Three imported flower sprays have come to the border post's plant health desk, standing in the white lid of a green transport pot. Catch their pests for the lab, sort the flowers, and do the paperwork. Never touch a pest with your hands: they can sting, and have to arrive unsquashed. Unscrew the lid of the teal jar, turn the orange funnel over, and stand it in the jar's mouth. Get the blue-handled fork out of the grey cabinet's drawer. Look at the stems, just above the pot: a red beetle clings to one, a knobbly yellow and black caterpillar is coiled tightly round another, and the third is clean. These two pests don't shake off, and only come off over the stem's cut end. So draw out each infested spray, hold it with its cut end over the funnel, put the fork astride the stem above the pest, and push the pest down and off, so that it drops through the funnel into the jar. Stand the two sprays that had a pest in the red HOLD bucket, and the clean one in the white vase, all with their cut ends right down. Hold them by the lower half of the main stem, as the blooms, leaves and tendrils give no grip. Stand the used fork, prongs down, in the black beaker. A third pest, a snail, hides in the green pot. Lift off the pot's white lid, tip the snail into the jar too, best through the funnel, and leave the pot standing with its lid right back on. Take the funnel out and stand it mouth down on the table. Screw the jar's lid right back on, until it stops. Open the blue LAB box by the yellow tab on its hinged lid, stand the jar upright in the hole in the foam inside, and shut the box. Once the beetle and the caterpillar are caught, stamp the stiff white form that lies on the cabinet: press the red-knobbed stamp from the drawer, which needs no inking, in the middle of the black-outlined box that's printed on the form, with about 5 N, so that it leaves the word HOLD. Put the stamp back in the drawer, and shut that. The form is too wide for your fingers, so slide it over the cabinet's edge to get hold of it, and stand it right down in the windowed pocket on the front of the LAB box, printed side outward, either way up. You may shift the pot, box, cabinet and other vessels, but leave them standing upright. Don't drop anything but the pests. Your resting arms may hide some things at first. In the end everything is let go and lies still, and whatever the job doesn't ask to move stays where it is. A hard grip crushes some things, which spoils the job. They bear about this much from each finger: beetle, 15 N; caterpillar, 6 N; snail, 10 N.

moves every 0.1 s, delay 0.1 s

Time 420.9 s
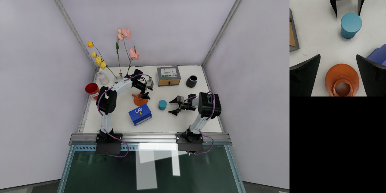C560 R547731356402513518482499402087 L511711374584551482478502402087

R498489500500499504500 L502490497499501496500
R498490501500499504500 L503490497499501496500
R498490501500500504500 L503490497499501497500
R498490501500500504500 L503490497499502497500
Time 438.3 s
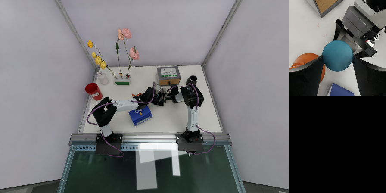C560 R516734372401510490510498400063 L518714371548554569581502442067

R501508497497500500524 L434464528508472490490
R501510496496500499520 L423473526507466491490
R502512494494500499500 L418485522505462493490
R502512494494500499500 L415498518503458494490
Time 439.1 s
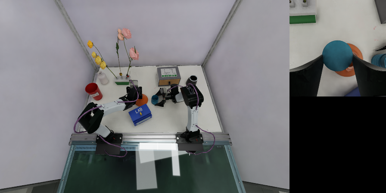C560 R516733373401509491509501400086 L475713382500550587600500501067

R521495505499500501500 L413523501505454498490
R527492505 L421524496505459499490
R530491502 L428525493505462499490
R534495494495503499500 L449526495506469499490
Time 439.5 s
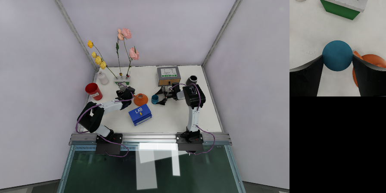C560 R520730377401510493508505400086 L451720382466549580592499539067

R537499488493506496500 L465525499508474498490
R537492481490511494500 L486525502508483498490
R533483481490515493500 L498523503508490498490
R522471485490519490500 L501516505508493498490
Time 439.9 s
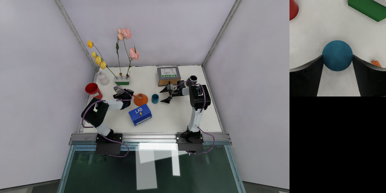C560 R531726379401513501500506400086 L442730380451550572582499557067

R513462493489521488500 L500510506508494499490
R509455510490523487500 L498505506508495499490
R508455518488524486500 L496503505508495500490
R516475506483524489500 L496501504507496500490
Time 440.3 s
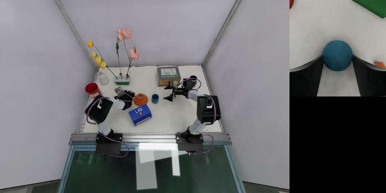C560 R536708378405523519482509402086 L443735381450549571581497558067

R525490495480523492500 L496499503506496500490
R538504475480528495475 L496498503506496500490
R545508463481532496475 L495497503505496501490
R549508457483537498460 L495498502505496501520
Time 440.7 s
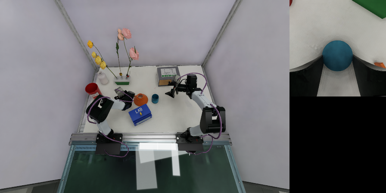C560 R541696377413530538462507408070 L443735381451549572581496559067

R547501461486539500475 L495498502505496501520
R545498468487539502480 L494501498500497503517
R545500472486539504495 L493505494496499505500
R537499478486529506500 L493505494496499505500
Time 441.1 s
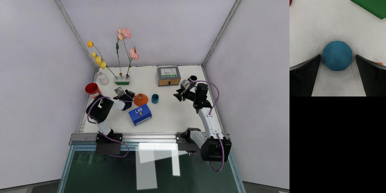C560 R554686365431530566433508426036 L443735381450549572581496559086

R528498482487520507500 L494504496498498505500
R517508490487512506500 L495502499499498504500
R509512497488507505500 L496501500500498503500
R504513501490504503500 L498482506505497500500
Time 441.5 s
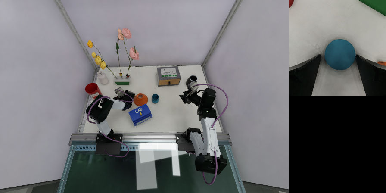C560 R562680358443528577420504440035 L442736380450550571581499559086

R504512503492503502500 L501462512509496498500
R504511504493503502500 L496451512507497497500
R504509505494503502500 L492442513506499496500
R504512505494503501500 L505447510502500491500
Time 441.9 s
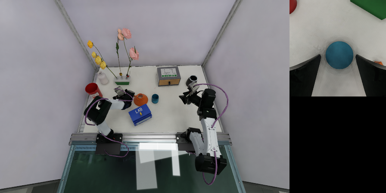C560 R562681358443530577420501440035 L443730381450549572581496559086

R504517505494502499500 L518459505496502488500
R505517505495502499500 L543479502485503481500
R505516505495503499500 L558494498476502475500
R505516505495503500500 L568499493469499470494
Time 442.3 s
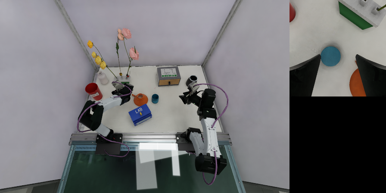C560 R562681358444530577419501441035 L449716385458556571581487557086

R504517505494502500500 L569505487463496469494
R504517505494502500500 L561500482460491469494
R504517505494502500500 L554492481460487470500
R504517505494502500500 L547487479461484474500
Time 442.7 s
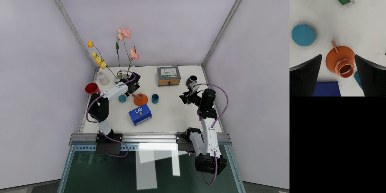C560 R563681358444530577419501441035 L471712388479584551576481562080

R504517505494502500500 L543486477462483477500
R504517505494502500500 L536497475466485484500
R504517505494502500500 L533507474471487488500
R504517505494502500500 L514519479480491492500
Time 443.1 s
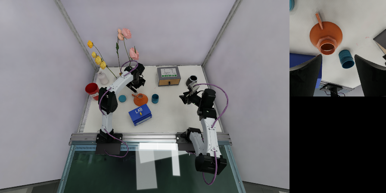C560 R563681358444530577419502441035 L486708386496597523564485575080

R503515504495502500500 L499524488488494494500
R503515504495501500500 L494517494494496496500
R503515504495501500500 L495509499498497497500
R502514503495501500500 L499497506502497497500
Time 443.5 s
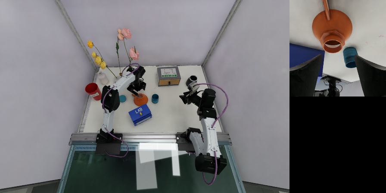C560 R563682358445530578419502442035 L487715381498600507561496579080

R502514503495501500500 L500495506503498497500
R502514503496501500500 L497500497499499501500
R502514503496501500500 L493505490495499505500
R502514503496501500500 L493505490495499505500
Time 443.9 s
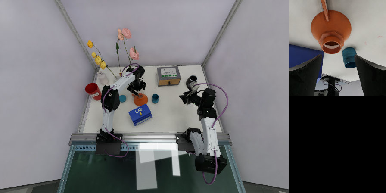C560 R563682358445531578419501442035 L487716381499600507560495580080

R502513503496501500500 L493504492496499504500
R502513503496501500500 L494504496497499503500
R502511503496501500500 L495504497498499503500
R502510503497501500500 L495504498498499503500
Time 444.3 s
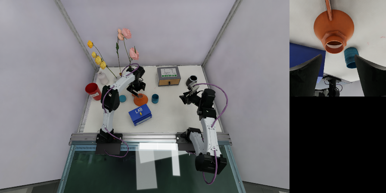C560 R563683358445531578418501442035 L487716380498600505560497580080

R502509503497501500500 L496504498498499503500
R502509502 L496504498498499503500
R501509502 L496504499499499503500
R501509502 L496504499499499502500
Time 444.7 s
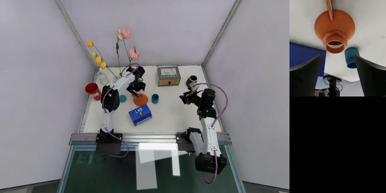C560 R563683358445532578418501442035 L486716380498600505560498580080

R501509502 L496504500
R501509502 L496504500499499502500
R501508502 L496504500499499502500
R501507502 L496504500499498502500
R501506502 L496504500499498502500
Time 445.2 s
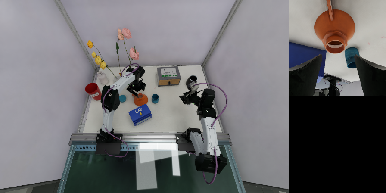C560 R563684359446532578418500443035 L486716380498600504560498580080

R501505502 L497504499499499502500
R501505502 L497504499
R501505502 L496504499
R501505502 L496504500499499502500
R501505502 L496504500499499502500
R501504502 L496504500499498502500
R500502501 L496504499499498502500
L497504499499499502500
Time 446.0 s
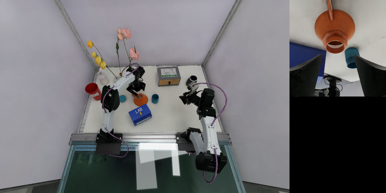C560 R563685359446534577418499443035 L486716380498600504560498580080

L496504499
L496504500
L496504500499499502500
L496504499499498502500
L496504499499498502500
L496504500499499502500
L496504499
L496504500
L496504500499499502500
L496504500499498502500
L496504499499498502500
L497504499499499502500
L496504499
L496504500
L496504500499499502500
L496504500499498502500
L496504499499498502500
L496504499499499502500
L496504499
L496504500
L496504500499498502500
L496504500499498502500
L496504500499499502500
L496504499
L496504499
L497504499499499502500
L496504500499498502500
L496504500499498502500
L496504500499499502500
L496504499
L497504499
L496504500499499502500
L496504500499498502500
L496504500499498502500
L497504499499499502500
L497504499
L496504500
L496504500499499502500
R493492501491499509500 L495513504500497504500
R486483501482499517500 L494522508502495505500
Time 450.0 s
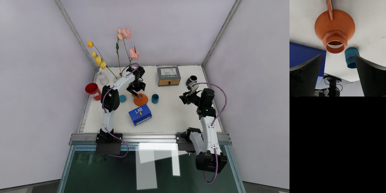C560 R563685359446534577418499443035 L486716380498600504560498580080

R483474503473500526500 L494527508502495505500
R482468503468501532500 L494530506501495505500
R481469499464502534500 L493528507501496504500
R480472495461502535500 L492526509501496503500
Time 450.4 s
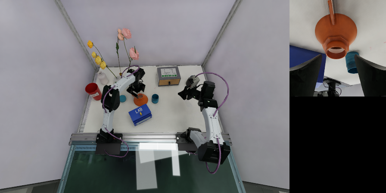C560 R560681363440540569420470448035 L485721380495600504559499581080

R481472493460503535500 L492520508501496502500
R482473492459504535500 L494515507501497502500
R483474492457504534500 L493511506501497502463
R483472492457505534500 L493509505500497503463
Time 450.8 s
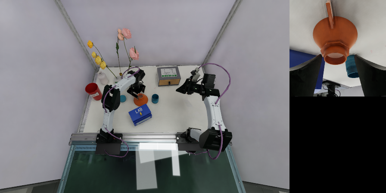C560 R556676365430544557433433469035 L486724380495600505559499581074

R481470492456504533500 L492509504500497503474
R480470490455504532500 L492509504500497503490
R480468491454504531500 L496505499499499502489
R482468492454505530500 L500500494497502500489
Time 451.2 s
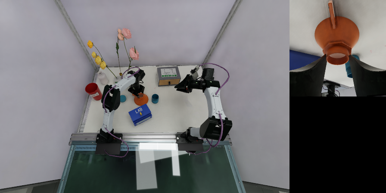C560 R552671366422544544453412505035 L486724380496600505559498581054

R482467493453505529500 L500501494497502500490
R482466493452505528500 L501501496
R482464494451505527500 L496484502501498501490
R482463495451505526500 L491467508503495502490
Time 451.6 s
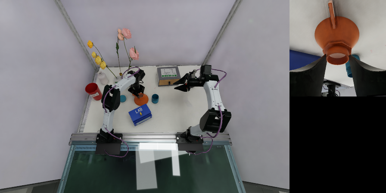C560 R548667367415541532475414545035 L486724380496600505559498581054

R481461496451505525500 L494454507507504496490
R481459497451505524500 L499447505512514491490
R482460498455504522500 L503448504520525492490
R483461499460504519500 L509445506529532493490
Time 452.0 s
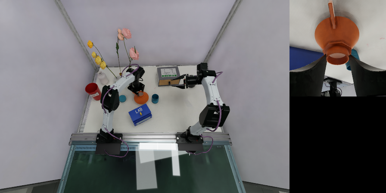C560 R543660368409536520492437577035 L486716381499600509564494577054

R489469498471503515500 L519449509533537490490
R494475497481502511500 L527454511535540488490
R498480496488501509500 L529460514536541489490
R499482496492500507500 L529463516538542490490
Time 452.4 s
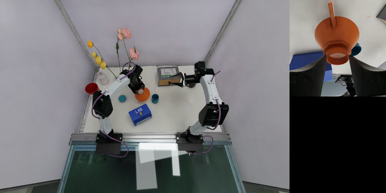C560 R540656369407532516500456590035 L489703379514594531583472548054

R499483495494499507500 L529462518540542490490
R500483495495499506500 L530458518541542490490
R499487494498499505500 L528455521543541490490
R498490494501499503500 L526453522544540490490
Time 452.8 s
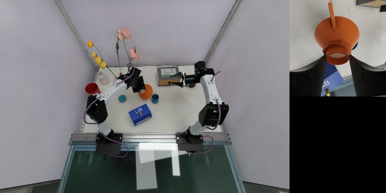C560 R540655369407532516501458591035 L493699380534583545592460504054

R498490494501499503500 L526453519545540490490
R498491493500499503500 L528452516546541490490
R498491492499499503500 L528451514548540489490
R499491492498499503500 L527449513549540489490
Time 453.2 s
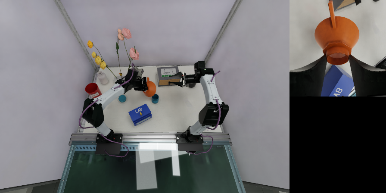C560 R539655369407532516500457590035 L499695380556566551582462458054

R499491492498499503500 L526447511550540488490
R499491492498499503500 L527444509551540487490
R499491492498499503500 L526448506550539487490
R499491492498499503500 L526453502550539487490
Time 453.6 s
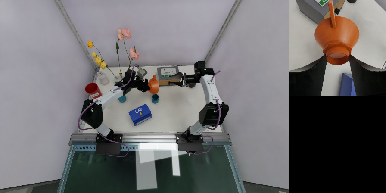C560 R539655369407532516500457590035 L505690382577545545559477422054

R499491492498499503500 L526453498550538486490
R499491492498499503500 L525455495551538486490
R499491492498499503500 L524457492550536485490
R499491493498499503500 L522460488549535485490
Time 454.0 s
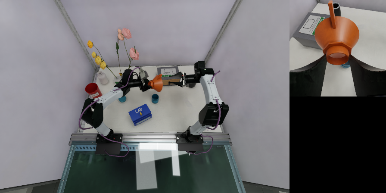C560 R539655369407532516500457590035 L511682380593522528528507404054

R499491493499499503500 L521462482544530486490
R499491494500499503500 L521463478540526488490
R499491495501499503500 L515471482530518490490
R499491496 L510479488521512493490
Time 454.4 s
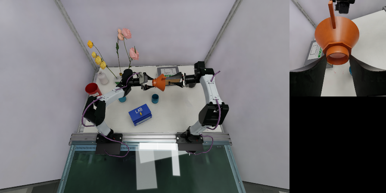C560 R539655369406532515500459591035 L516674377599506508505538408054

R499492496 L506486493513507495490
R500492496 L503492497509504496490
R500492496 L501492499506503497490
R499492496 L501491499505502498490
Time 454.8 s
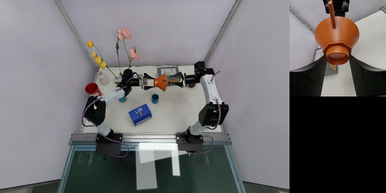C560 R539655369406532515500459591035 L518671375600503502501547412054

R499492496 L501492499505502498490
R500492496 L501492500504501498490
R500492496 L500492500504501498490
R499492496 L501492500504501498490
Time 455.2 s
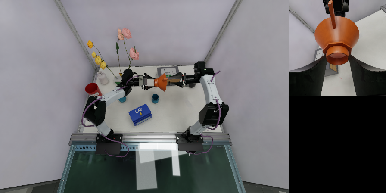C560 R539655368406532515501459591035 L518671375600503502501548412054

R500492496 L501492500504501498490
R500492496 L500492500504501498490
R500492496 L500492500504501498490
R500492496 L501492500503501498490
R499492496 L501492500503501498490
R500493497 L500492500503501498490
R500494497 L500492500503501498490
R500496498 L501492500503501498490
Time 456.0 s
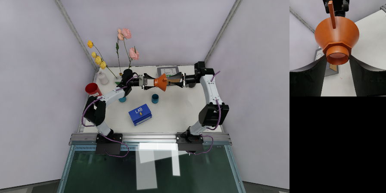C560 R539654368406530514501459591035 L518671375600503502501549413054

R500496499 L501492500504501498490
R500496499 L500492500504501498490
R500497499 L500492500503501498490
R500496499 L500492500503501498490
R500497499 L501492500503501498490
R500496499 L501492500503501498490
R500497499 L501491500503501498490
R500497499 L500491500504501498490
R500497499 L501491500504501498490
R500496499 L501491500504501498490
R500496499 L501491500503501498490
R500497499 L501491500503501498490
R500497499 L501491500504501497490
R500497499 L501491500504501497490
R500496499 L501490500504501497490
R500497499 L501490500504501497490
R500497499 L501491500504501497490
R500497499 L501490500504501497490
R500497499 L501490500504501497490
R500497500 L501490500504501497490
R500498500 L501490500504501497490
L501490500504501497490
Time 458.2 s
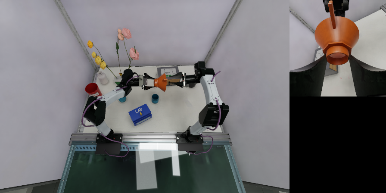C560 R539654367406530514501459591035 L518672375600503502500548412054

L501491500504501497490
L500492499503501498490
L500495499
L500497499
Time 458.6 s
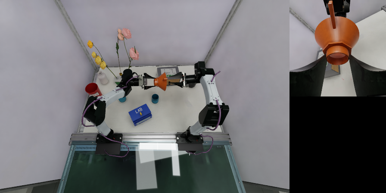C560 R539653367406530514501459591035 L518670375600501502501551414054

L500497499
L500497499
R496505504500501497500 L500497499
R492511507499501495500 L500497499
R487513509498501495500 L500497500
R485516511498501495500 L500498500
R484521515496502495500 L500498500
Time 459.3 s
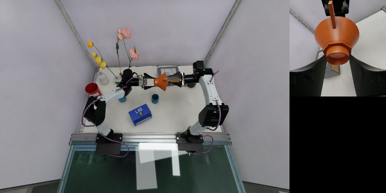C560 R536653368405529513499457590035 L518670375600501501501551414054

R485526518495502495500 L500498500
R490524517495503496500
R496521515495503496500
R500521514495504496465
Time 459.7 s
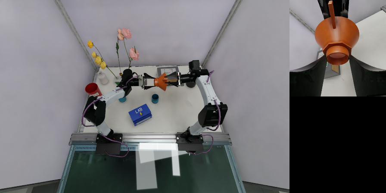C560 R531654369405530511497457590035 L518670375600501501501551414054

R501520513495504495465
R501520512495504495478
R501521511496503495494 L500498501
R501521511496503495494
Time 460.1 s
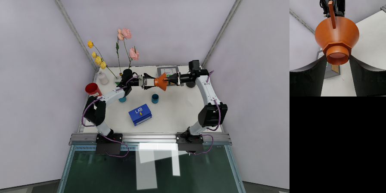C560 R531654369405529511498458591007 L518670375600501501500551414054

R501521511496503495494
R500514507498501497494
R499507503500500499494
R499507503
R499507503
R499508503
R499508503
R499508503
R499508503
R499508503
R499508503
R499507503
R499507503
R499507502
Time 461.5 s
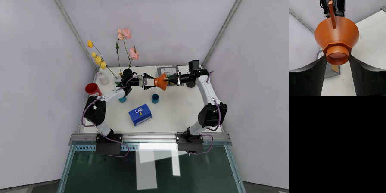C560 R531654370405529511498458591007 L518670375600501501501551414054

R499507502
R499507502
R499507502
R499507502
R499507502
R499506502 L500498500
R499506502 L500498500
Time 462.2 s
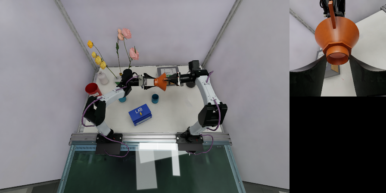C560 R531655370405529511498459591007 L518670375600501501500551414054

R499505502 L501497500
R499505502 L501497500
R499505502 L500497500
R499505502 L500497500
R499505502 L500497500
R499505502 L501497500
R499505502 L501497500
R500505502 L500497500
R500505502 L501497500
R499505502 L501497500501500499527
R499505502 L501497500501500499527
R500504501 L500498500501500500523
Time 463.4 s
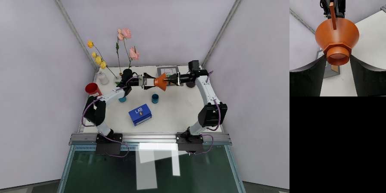C560 R531656370405530511497458590007 L518669375600500501501551414067

R504497501 L499507498
R505492501499501503493 L499512498498500502500
R505491500499501504493 L499513497497500502500
R505490500499501504493 L499513497497500502500
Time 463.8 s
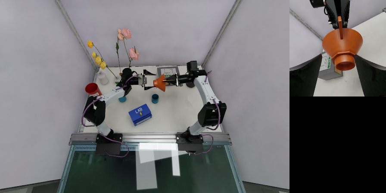C560 R530659370406533511495457590007 L518666375600499501502553415079

R505490500498501504493 L499513498497500502500
R505489500498501504493 L499514498498500503500
R505489500498501504494 L499514498498500503500
R505489500498501505493 L499514498498500503500
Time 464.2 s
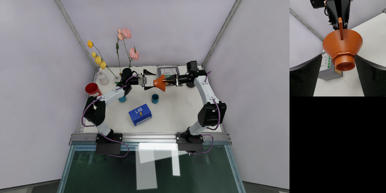C560 R530659370406534511495457590007 L518666375600498501502553415079

R505489500498501505493 L499514498498500503500
R505489500498501505493 L499514498498500503500
R505489499498501504493 L485513499498500503500
R505489499498501505493 L471512500499499502500
R505489499498501504493 L460510497496499503500
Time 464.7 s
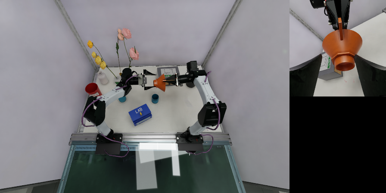C560 R530659370406534511495456590007 L518666375600498501502553415079

R504489499498501504493 L452509493494499504500
R504488498498500504493 L452514494489498502500
R504488498498500504493 L453525494484497500500
R505488499498501504493 L451554506470490496506
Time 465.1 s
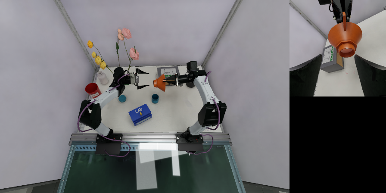C560 R530659370406534511495456590007 L504664376600499505505552415079

R505488499498501504493 L448573518460484493506
R504488499498501504493 L448570514459485491506
R504488498498500504493 L450561509461488490500
R504488498498500504493 L458543502471492490500
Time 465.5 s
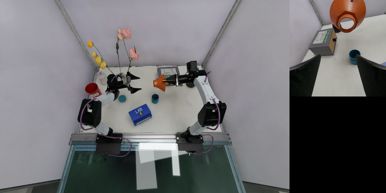C560 R530659370406534511495456590007 L488681381598498521521521404086

R505488499498501504493 L467530499481495492500
R505488499498501504493 L481520496489499495500
R504488499498501504493 L491517493492501497500
R504488498498500504493 L496514492494501499500
